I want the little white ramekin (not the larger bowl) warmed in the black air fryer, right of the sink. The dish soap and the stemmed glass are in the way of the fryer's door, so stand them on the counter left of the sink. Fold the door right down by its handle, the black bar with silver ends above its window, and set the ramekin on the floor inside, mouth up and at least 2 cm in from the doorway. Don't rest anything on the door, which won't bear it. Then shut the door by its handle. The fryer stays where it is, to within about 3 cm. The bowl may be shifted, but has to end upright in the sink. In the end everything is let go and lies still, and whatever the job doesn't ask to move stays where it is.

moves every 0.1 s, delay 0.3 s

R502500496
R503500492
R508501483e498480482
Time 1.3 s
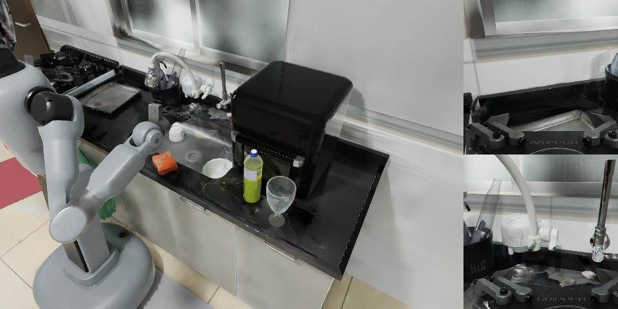C542 R450676515529523593596499471102e379685374 L310679606573527563565503424102e213685483

R511502476e496474478
R514505470
R514503468499500500500
R516502467
R517503466499500501500e491481487
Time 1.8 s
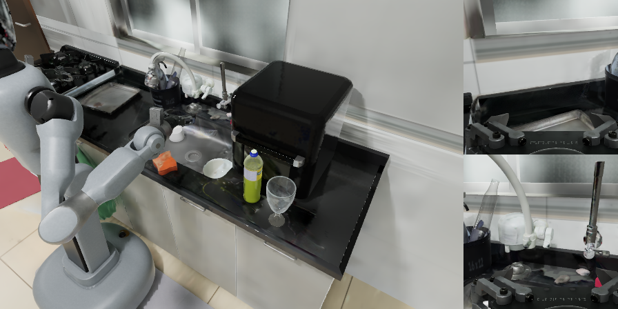C542 R453675508528523593596499471102e377680370 L310679606573527563565503424102e213685483

R517503466e493481487
R517504466
R516502467
R517502466
R517503466
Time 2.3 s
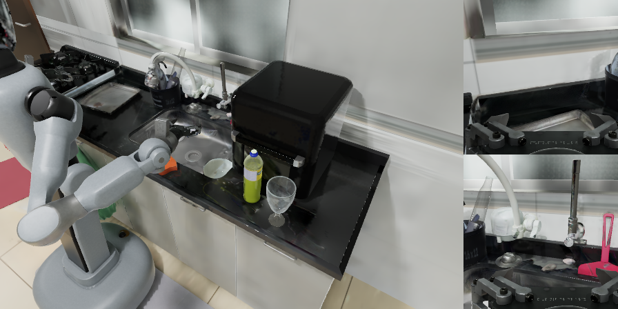C542 R459676492527524593596500473102e372673364 L310679606573527563565503424102e213685483

R517503466500502500500
R517503466500503500500
R516503466501504500500
R516504467501505500500
R516504467500506500500
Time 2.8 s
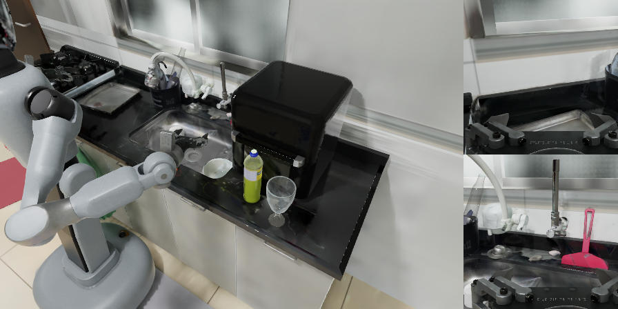C542 R466677475527524593596499472102e368669362 L310679606573527563565503424102e213685483

R516504467500507500500
R516504467501508500500
R515505467501509500500
R515505467501510499500
R516505467501510499500
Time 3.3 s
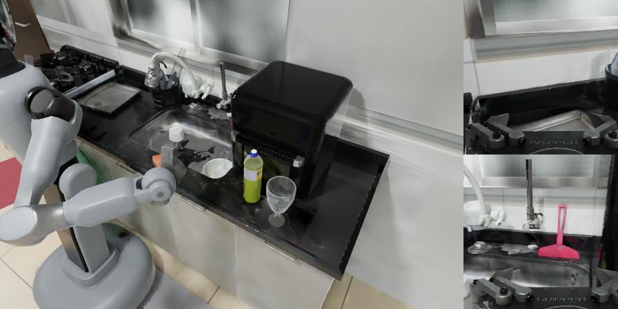C542 R474678459536523590593499463102e362669362 L310679606573527563565503424102e213685483

R516505467501510500500
R518505468501511500500
R519505469502511499500
R521505472502510499500
R524506473501510499500
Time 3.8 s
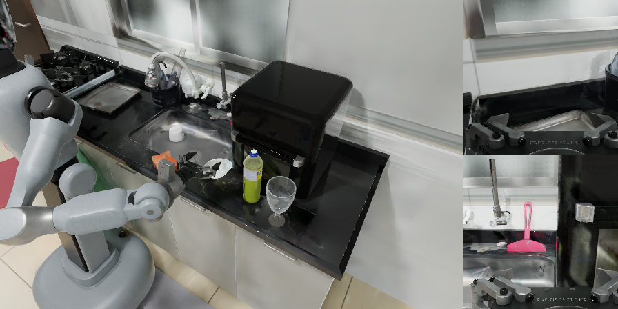C542 R482681443551521583585500448102e356670364 L310679606573527563565503424102e213685483

R527505478501509499500
R528505481501509500500
R529505487501507500500
R526505492500505499500
R521504495500504499500
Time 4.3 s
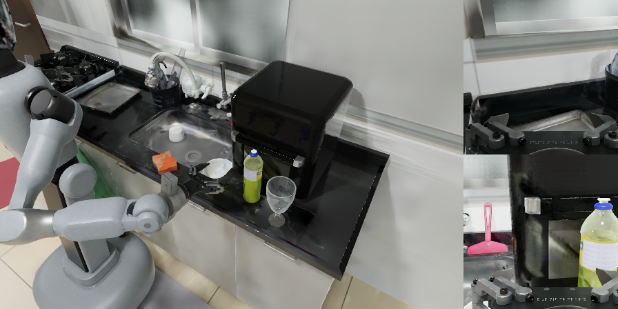C542 R493684429566518573574500433102e355674366 L310679606573527563565503424102e213685483

R516503497501504500500
R514503498
R512503499500502500500
R510502499
R508502500
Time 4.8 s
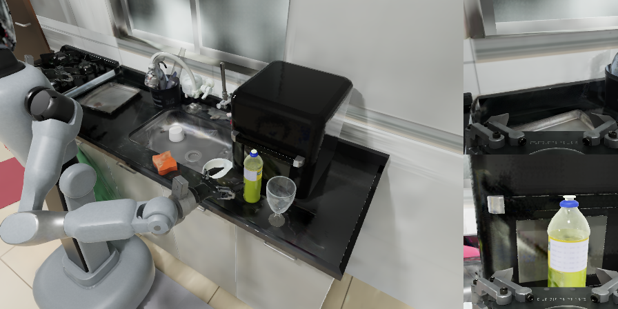C542 R504685425572517567568500427102e360677367 L310679606573527563565503424102e213685483

R507502499500501500500
R506502499
R506501500500501500500
R508501500
R505501501
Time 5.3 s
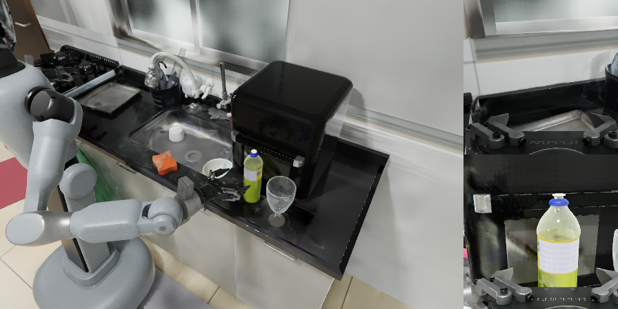C542 R509686424574517565566499425102e364678367 L310679606573527563565503424102e213685483

R502501501
hold
hold
R503502503
R506503505
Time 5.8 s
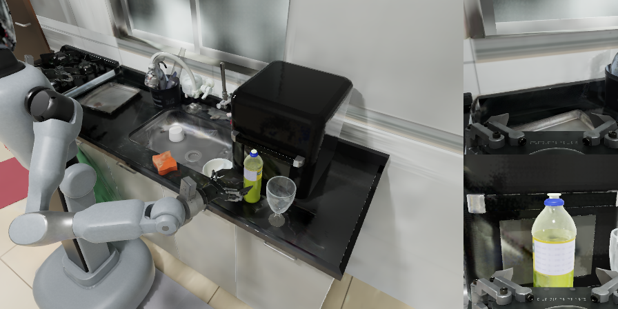C542 R511686424575517564566499424102e366678367 L310679606573527563565503424102e213685483

R511503509
R515504513
R516504515
R516503514
R515502512
R513501511
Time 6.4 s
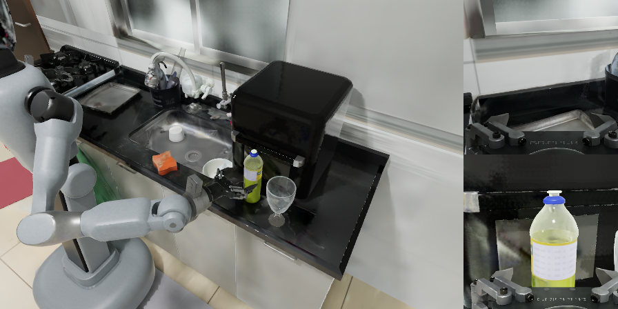C542 R516688429575517564566499424102e371679368 L310679606573527563565503424102e213685483

R509501508
R506500506
R503501503500501500460
R501500501500501500460
R499500501500500500460
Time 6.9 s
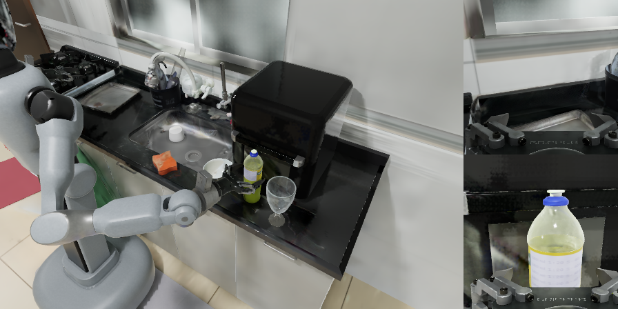C542 R521688433574517565566499425102e377680369 L310679606573527563565503424102e213685483

R499500501500500500460
R499500501500500500460
R499500500500500500460
R499500500500500500460
R500500500500500500460
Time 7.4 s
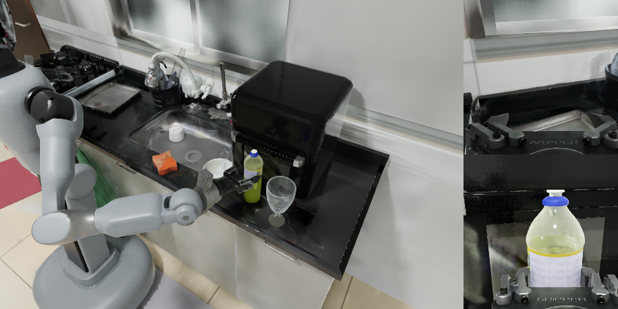C542 R522688433575517564565499424054e377680370 L310679606573527563565503424102e213685483

R500500500500500500460
R500497500
R500494500
R499485500
R498476499
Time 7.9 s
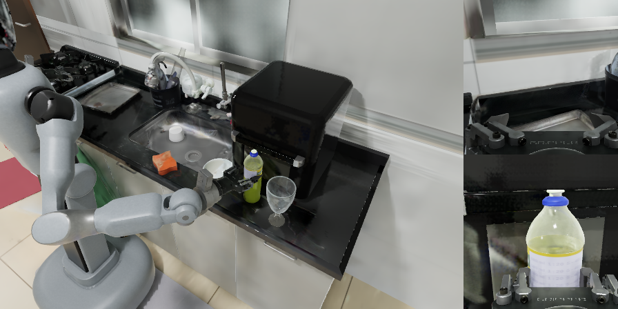C542 R522688433575517564565499424053e377680370 L310679606573527563565503424102e213685483

R497466498
R497461497
R498467499
R498475500
R499486501
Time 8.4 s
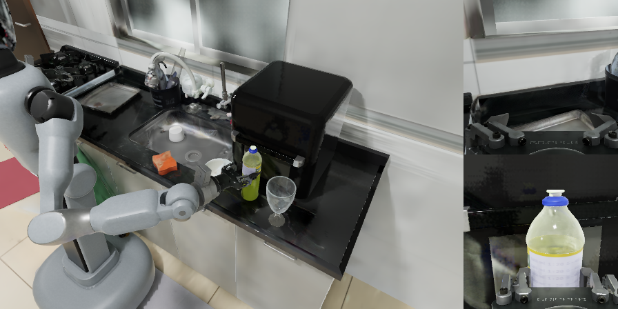C542 R520682432575519563564500423053e376679368 L310679606573527563565503424102e213685483

R500490502
R501492502
R501493502
R501493502
R501493502
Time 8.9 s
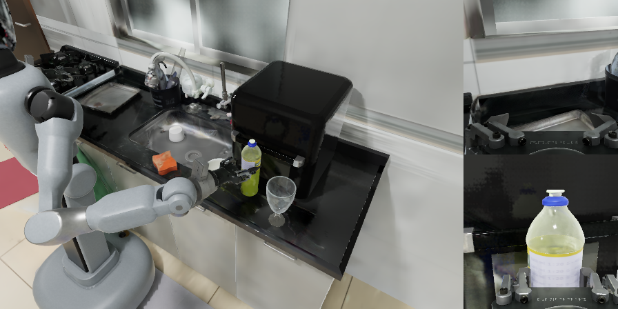C542 R520676431575519563564500423053e376677367 L310679606573527563565503424102e213685483

R501494501
R500496501
R500497501
hold
hold
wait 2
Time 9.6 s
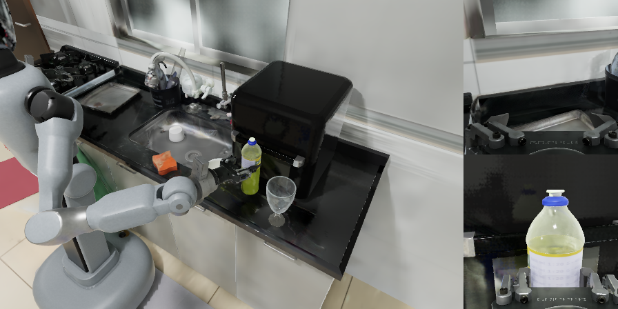C542 R520674432575518564565499424053e376677367 L310679606573527563565503424102e213685483

R496500502501498500490
R492500504501496500490
R484502507500494501490
R478503508499492501490
R471502512500490500490
R469502513500489500490
R468503514500488501490
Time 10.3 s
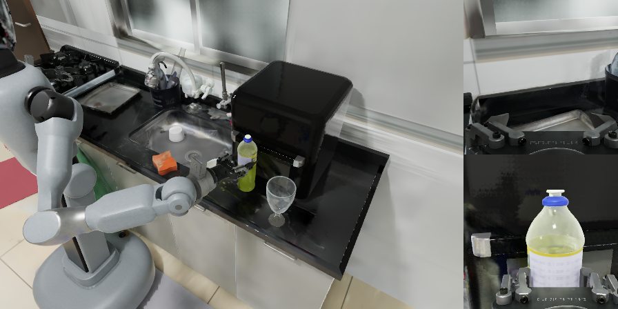C542 R514673436569517571572500430053e375675366 L310679606573527563565503424102e213685483

R469502514500488501490
R469502514500489500490
R469502514500489500490
R468503514500488501490
R468504515499488501490
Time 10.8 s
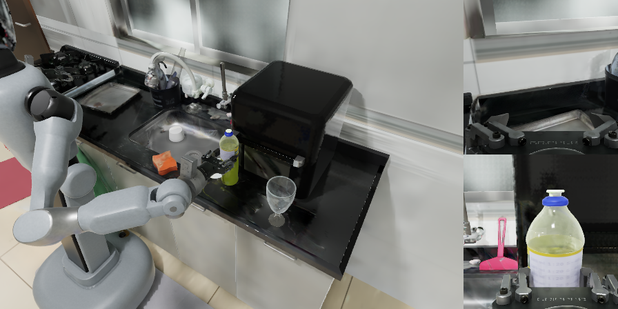C542 R499673444553517583584499446053e372672364 L310679606573527563565503424102e213685483

R469504516499489501490
R468503517500489501490
R468502518500489501490
R469503517500489501490
R469503518500489501490
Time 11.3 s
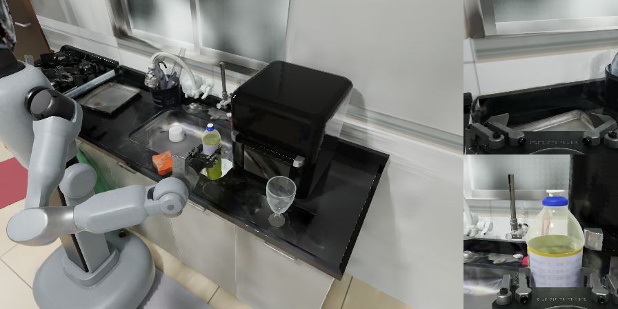C542 R483673452534517592594499465053e370670362 L310679606573527563565503424102e213685483

R469503518500489501490
R468502519500489501490
R469502519500490501490
R468502519500490501490
R468502519500489501490
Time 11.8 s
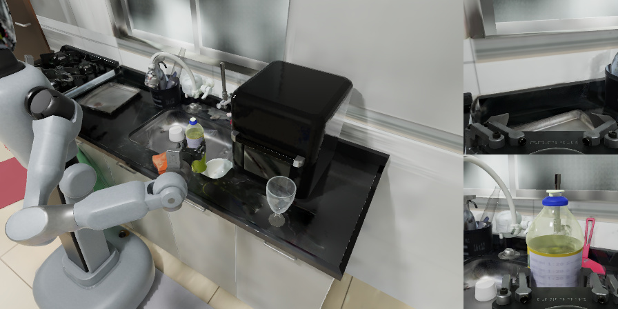C542 R467673461515517597599499485053e371668362 L310679606573527563565503424102e213685483

R469502520500490501490
R469501520500490501490
R468501520500490501490e507488495
R469502520500490501490e509486494
R468504519499490502490
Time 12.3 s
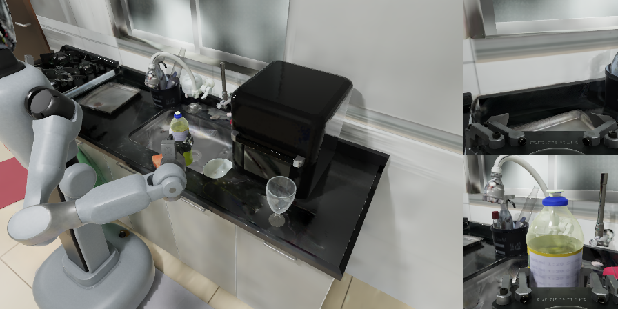C542 R451673471497517599600499503053e372667361 L310679606573527563565503424102e213685483

R468503519499490502490
R468502519500490501490
R469502520500491501490
R469502520500491501490e513491498
R468501520499491501490e515490498
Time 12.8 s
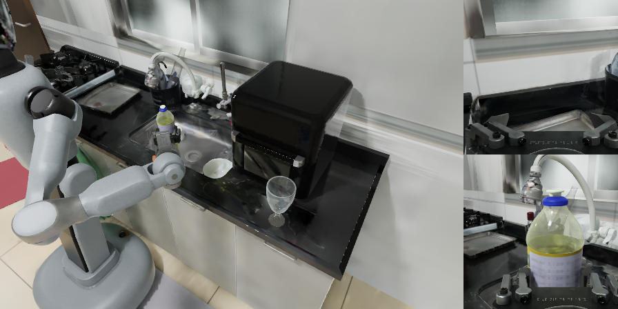C542 R436673481480517596598499521053e377663360 L310679606573527563565503424102e213685483

R468502519499491501490
R468502519500491501490
R469502519500492501490
R469502520499492501490
R468502520499492501490
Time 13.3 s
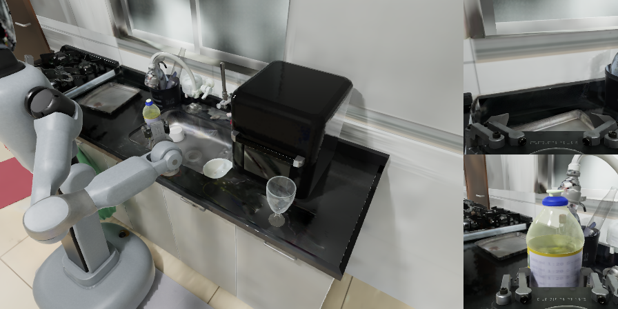C542 R420673491464517592593499536053e384660360 L310679606573527563565503424102e213685483

R468502519500493501490
R468502518500493501490
R468502519500493501490
R468502519500493501490
R468502518499493501490
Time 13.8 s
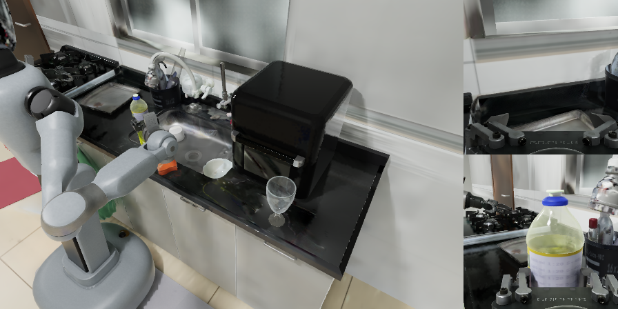C542 R405674502453517586588499548053e393660362 L310679606573527563565503424102e213685483

R468502518499493501490
R468502519500494500490
R468503518500494500490
R467502518499494501490
R467502518499494501490
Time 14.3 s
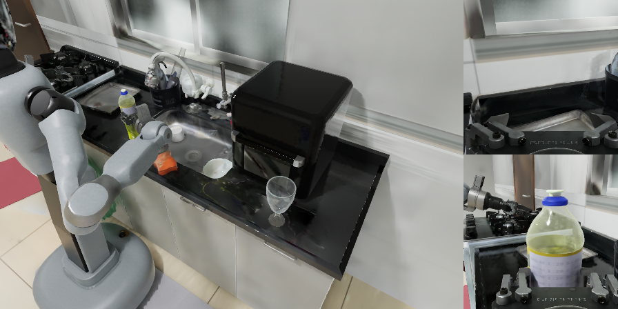C542 R390674512443517580582499558053e406658367 L310679606573527563565503424102e213685483

R467502517500494501490
R468502517500494501490
R468503517499494500490
R468503517499494500490
R468502517500494500490
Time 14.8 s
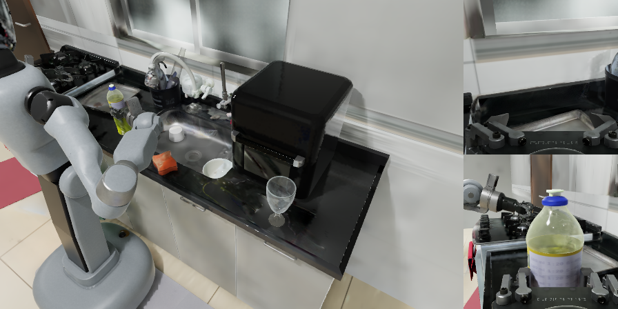C542 R373675523435516574575499566054e424655378 L310679606573527563565503424102e213685483

R468499519500494501490
R468496520501494502490
R469498521501495501490
R469500521500495501490
R468501520501495501490
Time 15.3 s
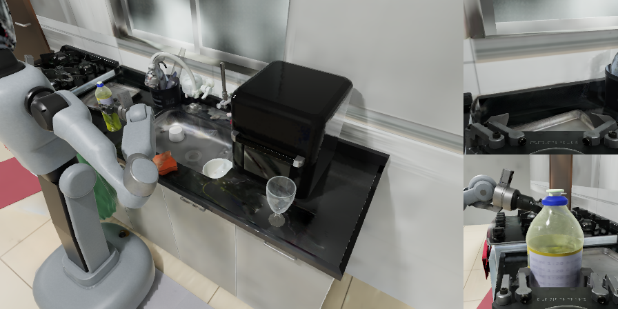C542 R359676531428519567569500573054e432665393 L310679606573527563565503424102e213685483

R469503520501496501490
R469506519500496502490
R469508520500497502490
R471512518
R474512515e495512525
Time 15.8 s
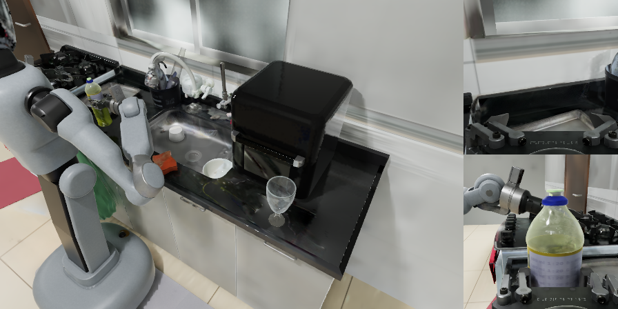C542 R344677541423518562563499578054e428685411 L310679606573527563565503424102e213685483

R481509511e500506519
R485508508
R486509507
R487509506
R489507506
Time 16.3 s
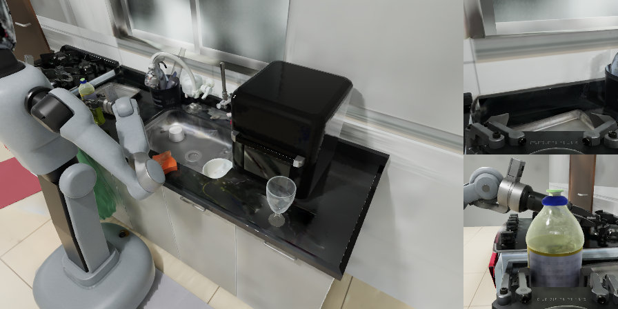C542 R333682548422517561561499579054e424692422 L310679606573527563565503424102e213685483

R493503504
R495503502e504498506
R495505502e504497505
R495509501
R496508502
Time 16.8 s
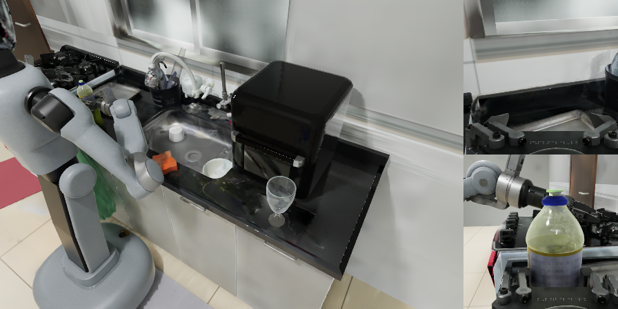C542 R329685551422517561561500579054e423695425 L310679606573527563565503424102e213685483

R497506501
R496505501
R496504500
R497502500
R497501500
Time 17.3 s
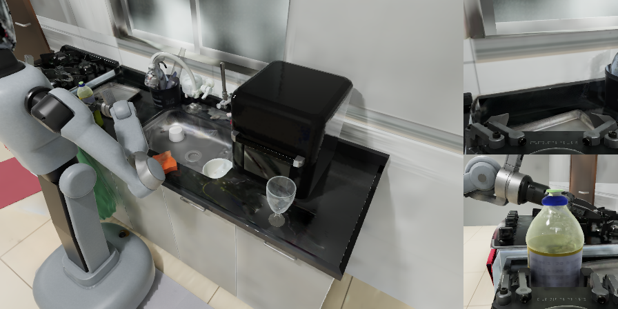C542 R329688552422517561561499579054e423694426 L310679606573527563565503424102e213685483

R497501500
R497501500
R497501500
R497500500
hold
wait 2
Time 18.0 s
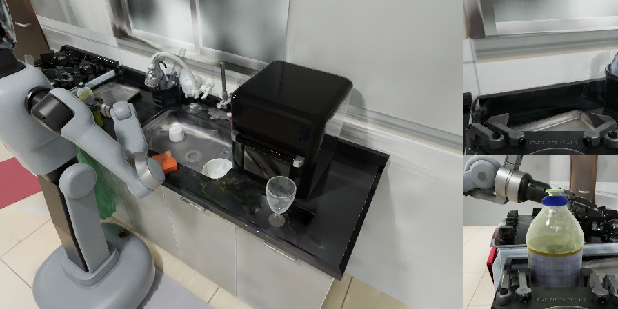C542 R328689552422517560561500579054e423694426 L310679606573527563565503424102e213685483

hold
R500500500499500500540
R500500500499500500540
R500500500500500499540
R502502500500500499523
R501502500500500500510
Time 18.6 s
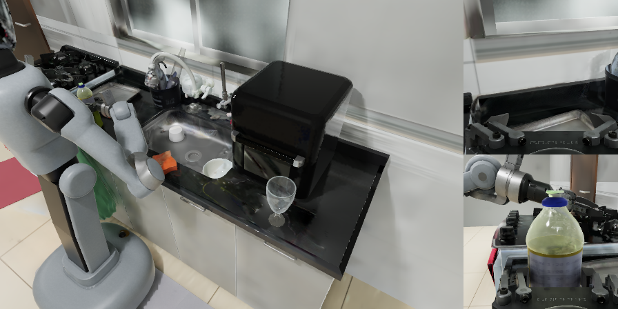C542 R328688552422517560561500579067e423695426 L310679606573527563565503424102e213685483

R501502500
R501503500
R501503500
R501502500
R504500497
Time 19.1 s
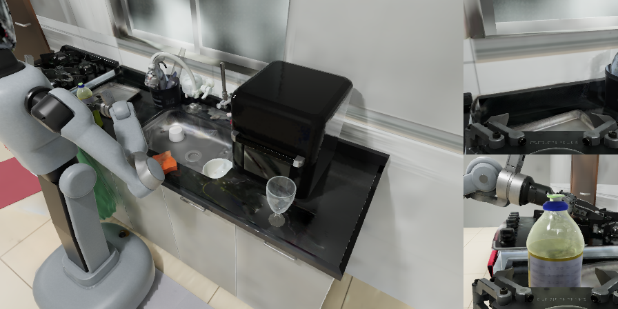C542 R327688552422516560561499579100e423695427 L310679606573527563565503424102e213685483

R507499494
R517497487
R525495480
R524497483
R523497483
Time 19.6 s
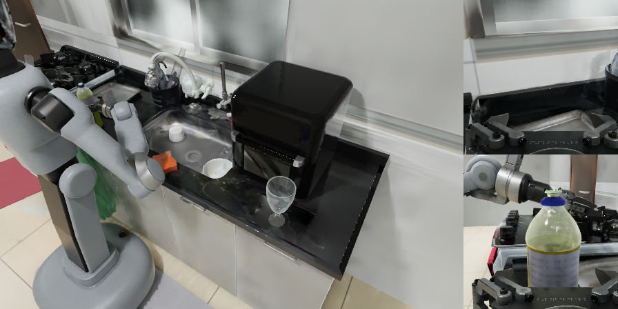C542 R330688550422517560561500579100e424693424 L310679606573527563565503424102e213685483

R526495480
R528497481500501499500
R528498482500503499500
R529498481500504499500
R529499482499504499500
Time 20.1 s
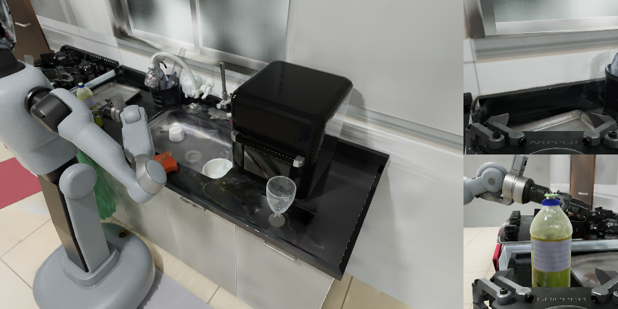C542 R343687541422516560561500579100e430682410 L310679606573527563565503424102e213685483

R530500483500505500500e502468470
R531500483500505500500e502463471
R529501483499505500500
R530501484500505499500
R530502482500505499500
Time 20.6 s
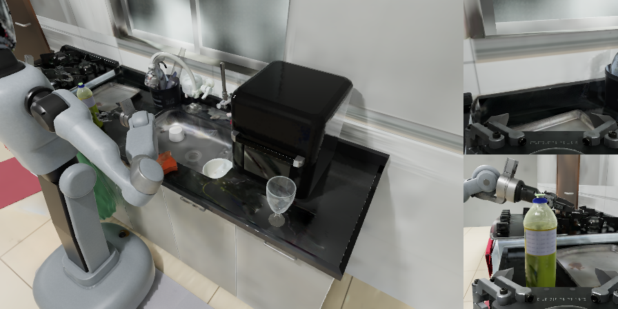C542 R360686531427516567568500574100e434662394 L310679606573527563565503424102e213685483

R530503483499505499500
R530505483498505499500
R531504483498506499500
R530505482498505499500
R529507481498505499500
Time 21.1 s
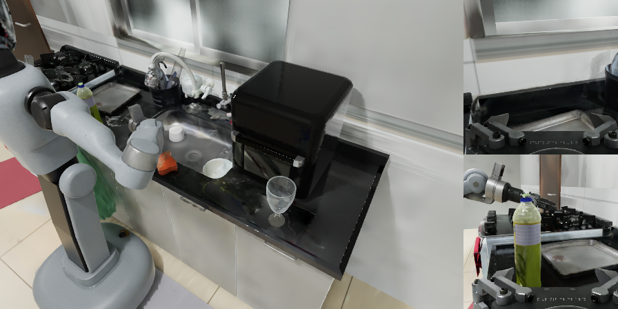C542 R374685523433515573574499568100e438636388 L310679606573527563565503424102e213685483

R531506482498506499500
R531504482499506500500
R531503482499506500500e491477499
R531503481499506499500e488485490
R531500481500507499500
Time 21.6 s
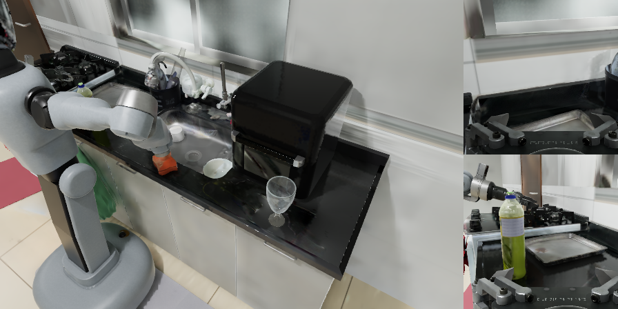C542 R391685514442516580581500559100e440605395 L310679606573527563565503424102e213685483

R531500481500508500500
R530500481500508500500
R530499480500508499500
R530498479500509499500
R530499479501509500500e475504472
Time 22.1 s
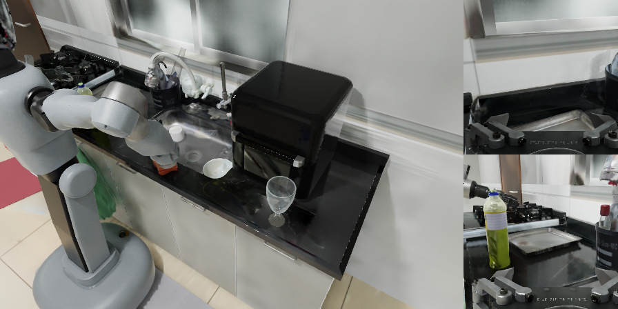C542 R404686505450517585586500550100e434599390 L310679606573527563565503424102e213685483

R528499478501509500500e475506473
R529499478500510499500
R528499477500510499500
R526499475500510500500e474504478
R526499475500510500500
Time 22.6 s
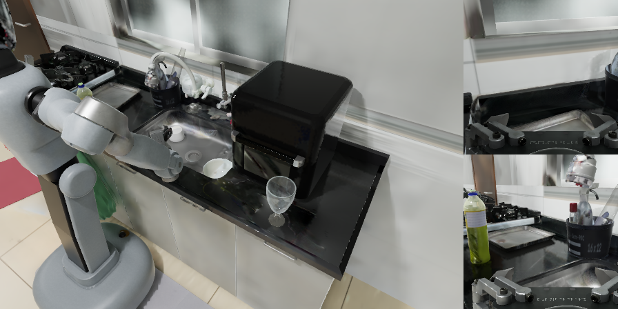C542 R418685494464517592593500537100e422600377 L310679606573527563565503424102e213685483

R526499475500510500500
R525500474500510500500e474505482
R525500474500510500500e473506482
R525499474501511499500
R524500474500510499500
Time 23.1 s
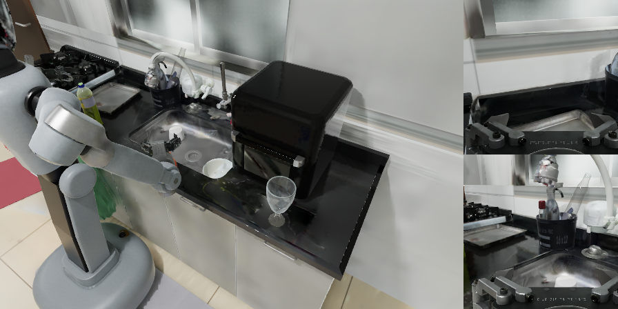C542 R430685481480517596598500521100e410599369 L310679606573527563565503424102e213685483

R524501473500510500500
R525500473500510500500e475509486
R524500473500510500500e474511486
R525499474500509500500
R525500474500509500500
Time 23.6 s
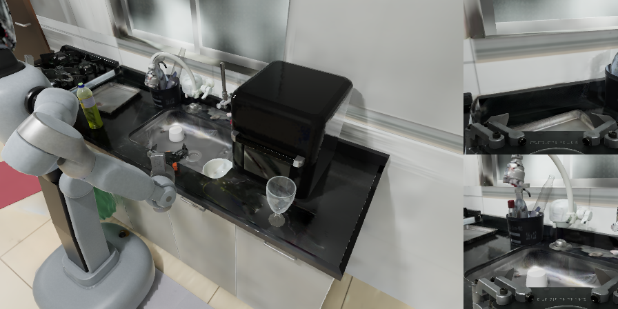C542 R442685468497517598600500503100e400601363 L310679606573527563565503424102e213685483

R525501473500509499500e479514490
R524501473500508500500e475519488
R526500474500508500500
R526500474500508499500
R524502473500508500500e483518492
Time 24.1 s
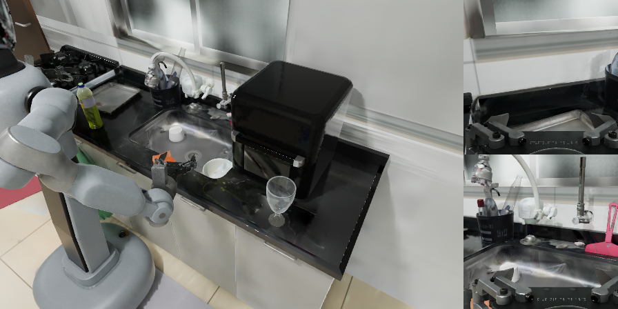C542 R454685454512518598599500488100e389605358 L310679606573527563565503424102e213685483

R524502473500508500500e480524491
R526500474500508499500
R526501474500507499500
R525502474500506500500e491521496
R525503474500506500500e490524495
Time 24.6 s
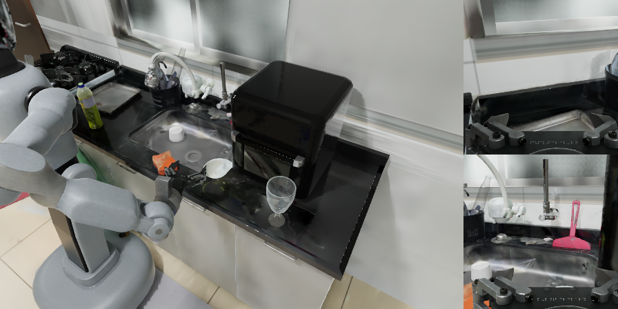C542 R467685441526518595597500474100e382613354 L310679606573527563565503424102e213685483

R527499474500507499500
R526501474500507500500
R526501475500506500500e501515499
R526502476500505500500e502517499
R526501476500506499500
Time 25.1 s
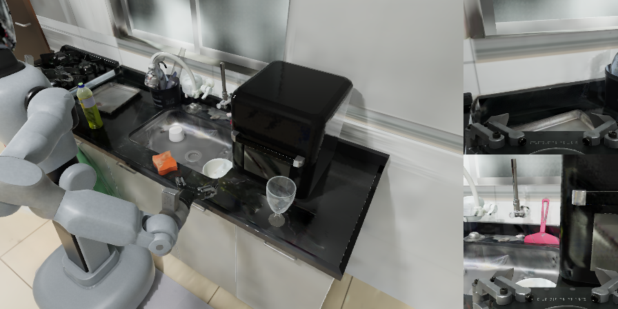C542 R479686428536518591593500463100e379620353 L310679606573527563565503424102e213685483

R527501475500506500500
R526502476500506500500
R526503476499506500500
R527503477500506500500
R528503478500506500500e511512502
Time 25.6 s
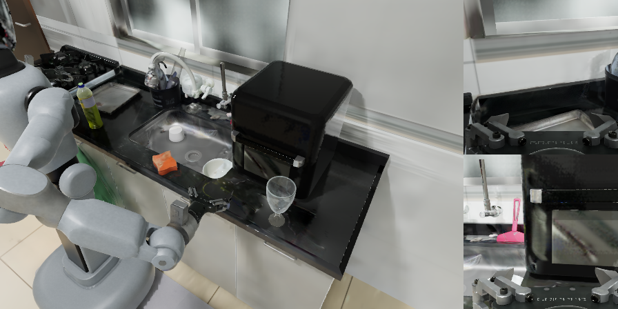C542 R493687413547518587588499453100e382626353 L310679606573527563565503424102e213685483

R529504480500506500500
R530503481500506500500
R531504484500506500500
R532505486500507500500
R532505490500506500500
